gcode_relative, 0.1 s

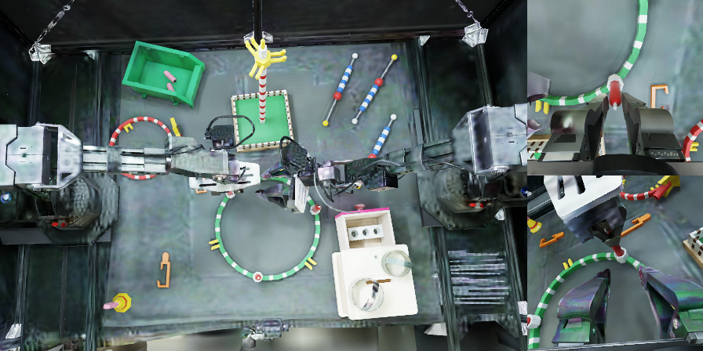R 18 1 100, 2 89 -45, 93 -18 -31, 29. L 15 91 79, 1 0 -100, -3 100 0, 13. Camera -165 19 1052, 21 -1 -98, -4 -100 0

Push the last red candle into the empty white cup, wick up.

T1 G91 G1 X0.0 Y0.0 Z0.0 A0.0 B0.0 C0.0 S30.5
T2 G91 G1 X0.0 Y0.0 Z-2.1 A0.0 B0.0 C0.0 S0.0
